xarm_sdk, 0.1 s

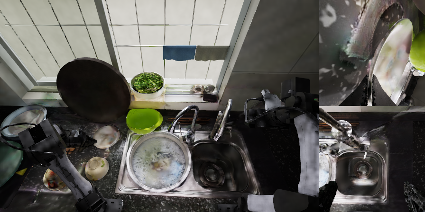R 276 -348 313, 44 2 -90, 0 -100 -3, 94. L 318 434 27, 40 -63 -66, 36 -55 75, 7. Camera -110 24 832, 67 4 -74, 4 -100 -2
right.set_servo_cartesian([275.7, -348.3, 312.9, -178.3, -25.8, -0.9])
right.set_gripper_position(850)
left.set_servo_cartesian([318.0, 434.4, 27.2, 131.4, 0.3, 32.8])
left.set_gripper_position(61)

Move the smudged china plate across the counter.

right.set_servo_cartesian([267.1, -336.3, 314.1, -181.7, -27.6, 3.9])
left.set_servo_cartesian([322.8, 429.4, 53.0, 128.3, 0.0, 33.0])
left.set_gripper_position(0)
